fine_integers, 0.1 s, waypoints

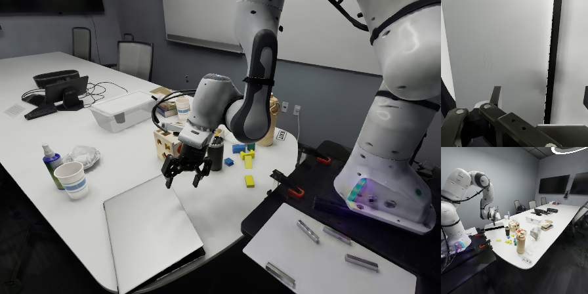R 423 283 126, 12 36 -93, -30 -87 -38, 88. Camera 3 593 605, 54 -64 -54, -76 -66 1
42297,28268,12582,-27199,4569,-840,8780

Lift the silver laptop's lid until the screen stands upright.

42510,28879,11318,-27278,4793,-840,8780
